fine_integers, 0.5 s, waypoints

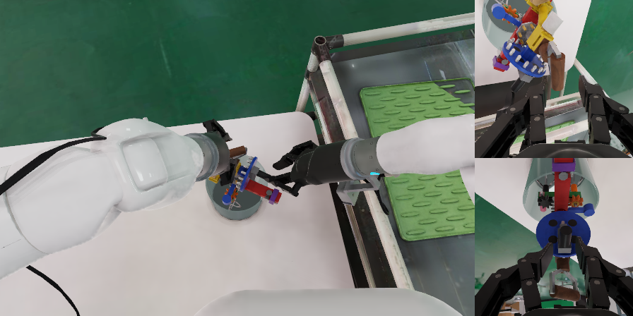R 533 -78 269, 21 50 -84, -91 41 1, 27. L 560 17 327, 45 -18 -87, 87 29 39, 36. Camera 235 -3 1037, 40 1 -92, 2 -100 0
53326,-7757,26891,-14236,22103,4413,2732,55992,1728,32690,16151,20959,1856,3610

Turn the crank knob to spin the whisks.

53327,-7757,26892,-14250,22104,4411,2617,55870,1669,32369,16178,20943,1898,3634
